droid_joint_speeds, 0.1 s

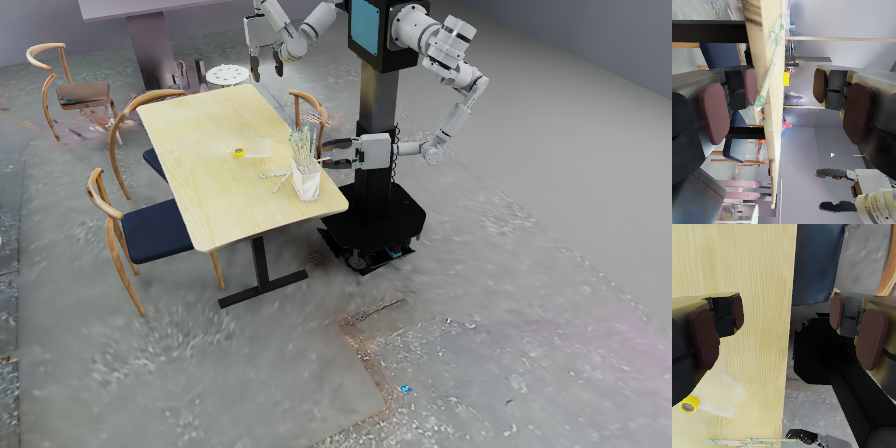R joints 152 -109 -63 -99 121 -142 -143, 353 -433 169, -1 0 -100, -100 -2 1, 101. L joints -30 -114 94 -93 -132 55 78, 308 90 24, 93 -35 -3, 3 -2 100, 73. Camera 1020 1642 1186, -33 -66 -67, -90 44 0

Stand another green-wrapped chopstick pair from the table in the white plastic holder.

[0.00, 0.00, 0.00, 0.00, 0.00, 0.00, 0.00, 0.00, -0.18, 0.27, 0.23, 0.24, -0.55, -0.16, 0.39, 0.51]
